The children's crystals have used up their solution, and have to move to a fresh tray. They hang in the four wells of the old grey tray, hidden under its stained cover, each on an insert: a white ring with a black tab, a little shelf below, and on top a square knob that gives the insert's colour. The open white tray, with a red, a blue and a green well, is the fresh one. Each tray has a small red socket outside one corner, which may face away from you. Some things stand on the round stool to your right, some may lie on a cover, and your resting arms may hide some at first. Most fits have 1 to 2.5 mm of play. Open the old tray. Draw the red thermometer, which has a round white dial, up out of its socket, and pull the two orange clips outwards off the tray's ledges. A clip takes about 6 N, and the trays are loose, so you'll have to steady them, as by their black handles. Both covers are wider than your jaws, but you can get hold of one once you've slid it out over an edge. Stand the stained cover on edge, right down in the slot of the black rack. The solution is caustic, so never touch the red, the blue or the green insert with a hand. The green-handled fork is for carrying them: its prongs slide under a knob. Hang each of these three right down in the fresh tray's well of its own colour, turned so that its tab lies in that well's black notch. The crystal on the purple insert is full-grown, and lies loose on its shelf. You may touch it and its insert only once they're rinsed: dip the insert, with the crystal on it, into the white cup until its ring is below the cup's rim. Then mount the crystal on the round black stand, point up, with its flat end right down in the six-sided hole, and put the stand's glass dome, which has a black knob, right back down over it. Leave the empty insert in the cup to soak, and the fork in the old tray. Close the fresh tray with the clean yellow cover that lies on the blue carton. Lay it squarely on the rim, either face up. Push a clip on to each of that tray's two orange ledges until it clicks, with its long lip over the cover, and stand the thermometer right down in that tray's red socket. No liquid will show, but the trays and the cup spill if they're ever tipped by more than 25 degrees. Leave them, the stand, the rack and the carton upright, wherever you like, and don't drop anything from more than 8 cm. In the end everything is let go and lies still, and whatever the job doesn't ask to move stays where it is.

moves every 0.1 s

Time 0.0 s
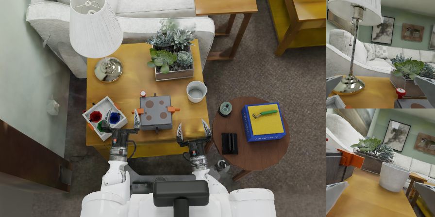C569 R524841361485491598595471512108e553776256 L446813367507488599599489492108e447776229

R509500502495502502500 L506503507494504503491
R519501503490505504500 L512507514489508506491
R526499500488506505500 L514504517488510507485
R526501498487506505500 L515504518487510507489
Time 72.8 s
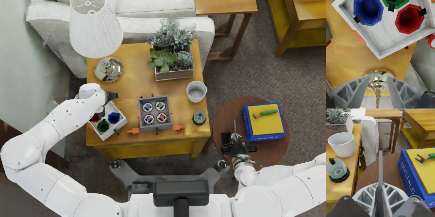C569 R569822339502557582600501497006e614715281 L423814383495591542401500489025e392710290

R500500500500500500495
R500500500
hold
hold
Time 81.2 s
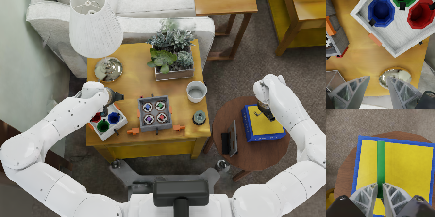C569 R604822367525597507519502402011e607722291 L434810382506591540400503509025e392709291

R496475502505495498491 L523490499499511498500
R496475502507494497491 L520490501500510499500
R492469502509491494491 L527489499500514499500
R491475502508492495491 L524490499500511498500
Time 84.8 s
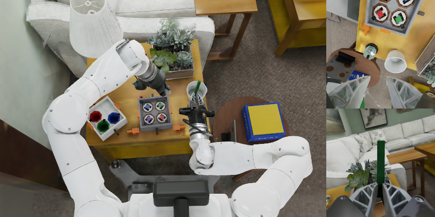C569 R522793377496517599597523500011e594739297 L497787378545589499467518593025e424693315

R475507498506493496491
R475511498506491496491
R469510502510488494491
R471518501511488493491e483521496
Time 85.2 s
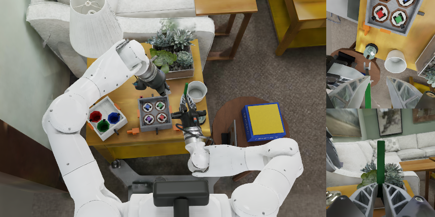C569 R511796378483505598598514516011e588745297 L497787378545589499467518593025e424693315

R475519500510490494491e484521493
R484520498506493495491
R487517498505494497491
R490512499504495498491
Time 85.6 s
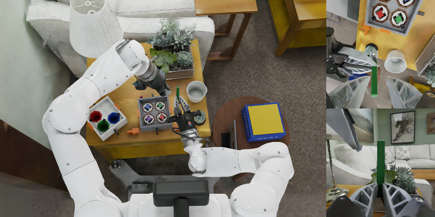C569 R505803378474496596596506527011e583751295 L497787378545589499467518593025e424693315

R492512499503496498491
R493509499503496498491
R494508499503497498491e496508493
R495506499502497499491e498508492
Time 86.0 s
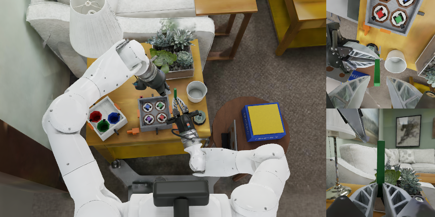C569 R503806378469493595595503531011e581754294 L497787378545589499467518593025e424693315

R497507498501498499491
R497506498501498499491
R496505499502498499491
R496504499
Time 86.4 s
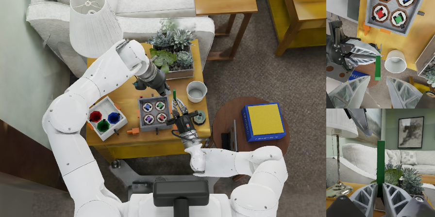C569 R503808378467492594594501533011e580755293 L497787378545589499467518593025e424693315

R497503498
R497500498
R498500499
R498500499
R498500499
hold
L504509499
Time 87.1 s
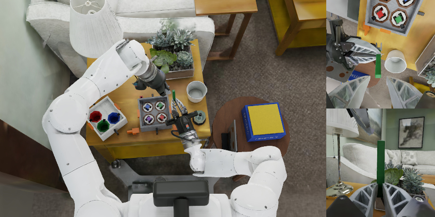C569 R502808378467491594594500533011e579756293 L497787378545589499467518593025e424693315

L508516499500499499500
L510517497
L509514498
L508511499
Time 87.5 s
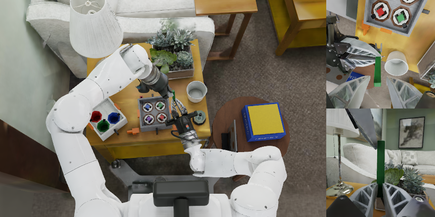C569 R502808378467491594594500534011e579756293 L500793378545589499466518592025e426697316

L506509499
L505507499500499499500
L505506500
L505506499
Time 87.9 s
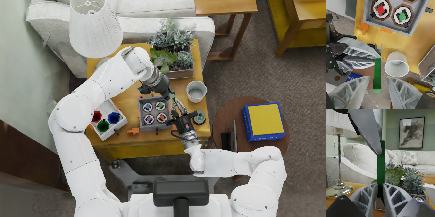C569 R502808378466491594594500534011e579756293 L501796378546589499465518592025e427698317

L505506499
L505505500
L504503500
L502501500
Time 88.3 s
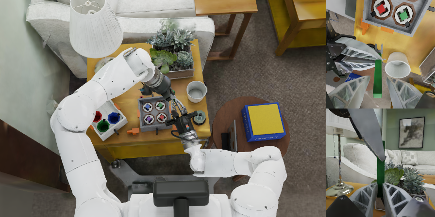C569 R502808378466491594594500534011e579756293 L502797378546589499466518592025e427700317

L502500500500500499475
L502500500500500499475
L501500500500500499488
L501500500500500500490
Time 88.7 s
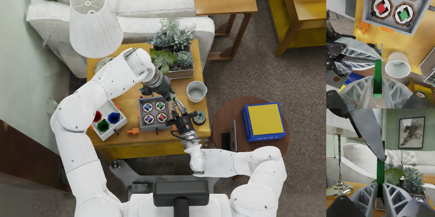C569 R502809378466491594594500534011e579756293 L502798378546589499466518592011e427700317

L501499500500500500490
L501499500500500500490
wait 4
R500500500500499500523
R500500500500499500523
R501500501500500500517
R502500501
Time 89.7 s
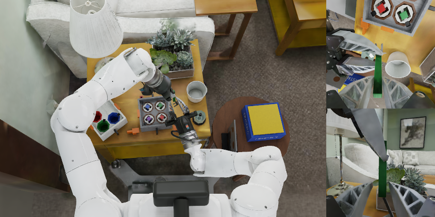C569 R501808377465491593594500535032e580756293 L503797378546589499466519592011e428700318

R502500501
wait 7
R504501489 L499504499502507502490
R508502477 L498508497503513505490
R511506470 L497511497504515507490
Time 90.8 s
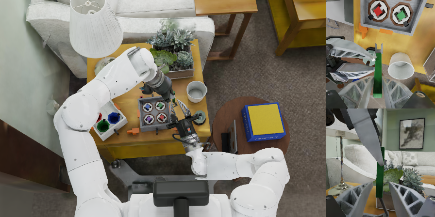C569 R503808374466490594594501534032e581756292 L503799377543590497474516595011e430699318

R514506471 L496511497504515507490
R524500481 L496511497504515507490
R533496490 L496510498504515507490
R527496498e520492487 L498506498502509505490
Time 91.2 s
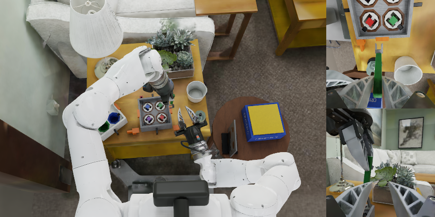C569 R513807366466491594594501534032e590753287 L502803375533594494496508600011e437699320

R526494499e520491488 L497506499502508504490
R530494497 L496507499503510505490
R532494498 L497507498503510505490
R519496501 L497508497503512505490
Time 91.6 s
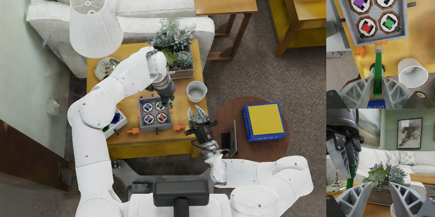C569 R522805366466491594594501534032e596749284 L501805375527596493508505600011e441698321

R506499500 L496509497503514507490
L496510497504515507490
L497510497504516507490
Re501503493 L496511496504516507490
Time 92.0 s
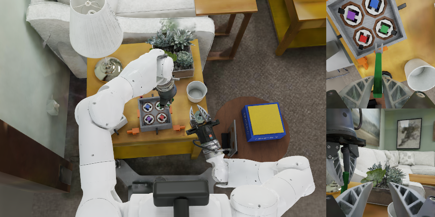C569 R524804366466491594594500534032e597748283 L500809373516599494532501595011e447698321

Re502504491 L497510496504516507490
R501502498 L496509497504514507490
R500503498 L497508497503512506490
L498507497502510505490
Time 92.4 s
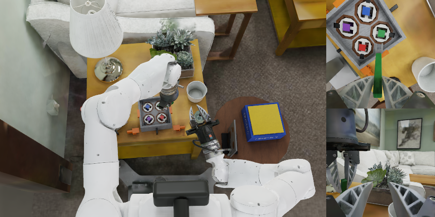C569 R524804366466491594594501534032e598749281 L499812372507600496548500588011e451697321

L498504499502505503490
L498504499502505502490
L496505499502507503490
Re501503493 L497506498502509504490
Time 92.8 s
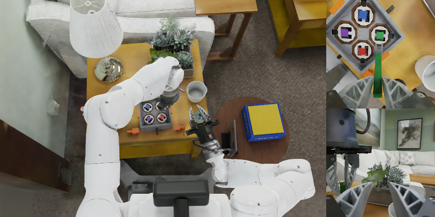C569 R523804366466491593594501535032e598749281 L499814371503600499558499582011e453697321

Re501504492 L498505498502508504490
R502503498 L499503499501504502490
R502502497
R501500499 L498501501
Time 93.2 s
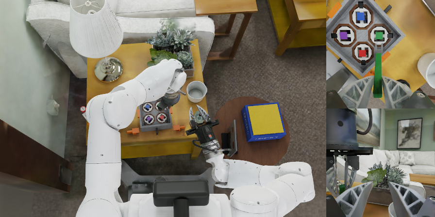C569 R523805366466491594594501534032e598750279 L499815371500600500562500579011e455697321

L498501501
L498501501
hold
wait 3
L499503501
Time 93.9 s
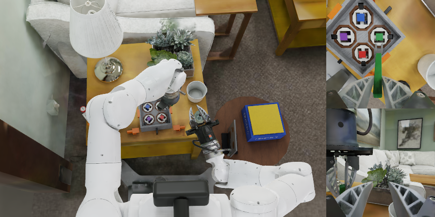C569 R523805366466491594594500534032e598750279 L498815371500600500562500579011e455697321

L499506502
L500505501
L500505499
L500505500
